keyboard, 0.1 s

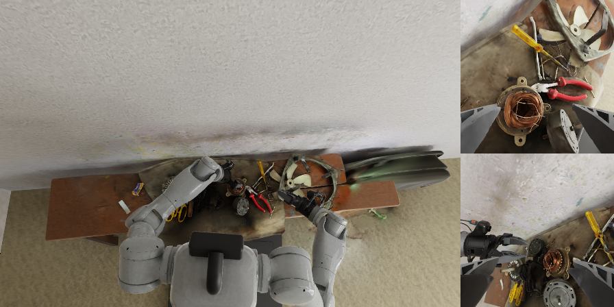R 253 1236 224, -68 39 62, 56 82 9, 79. L 37 1326 310, 53 85 4, 61 -34 -72, 78. Camera 1494, 1 95 32, 100 -1 0

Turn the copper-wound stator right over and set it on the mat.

L> f14 i3 q1 j3
